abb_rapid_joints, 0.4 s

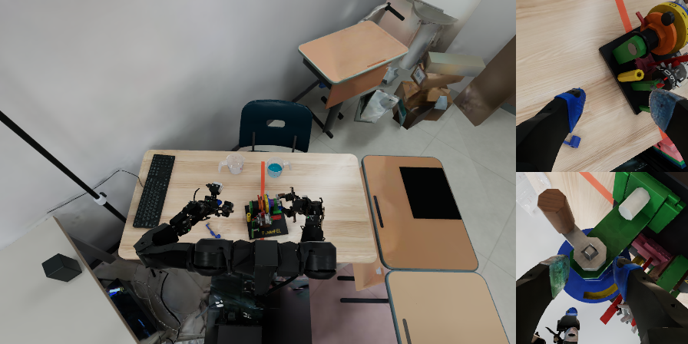R joints 20 5 13 53 71 -26 -67, 342 -75 94, 37 74 -57, -74 -14 -66, 36. L joints -21 -73 46 111 -84 6 33, 281 158 197, 46 -44 -77, -35 -89 30, 54. Camera -172 31 1268, 50 0 -87, 3 -100 2
T_ROB_R: MoveAbsJ [19.9,5.0,12.9,52.5,70.7,-26.2,-66.8], vmax, fine, tool0;
T_ROB_R: g_MoveTo 36.2;
T_ROB_L: MoveAbsJ [-20.7,-73.0,46.4,111.2,-84.4,6.3,33.3], vmax, fine, tool0;
T_ROB_L: g_MoveTo 54.2;

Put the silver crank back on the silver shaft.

T_ROB_R: g_MoveTo 37.1;
T_ROB_L: MoveAbsJ [27.6,-71.9,-2.3,117.7,-89.3,12.2,31.6], vmax, fine, tool0;
T_ROB_L: g_MoveTo 54.5;
